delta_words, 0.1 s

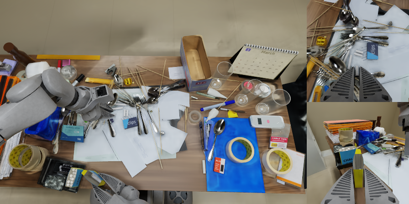R -204 764 -18, -75 47 46, 52 0 85, 30. L -182 768 233, 26 96 8, 29 0 -96, 13. Camera 812, -1 94 34, 100 1 0

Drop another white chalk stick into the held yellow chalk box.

R right 0 tipaway 0 close 2 L right 2 down 6 tipaway 0 open 1
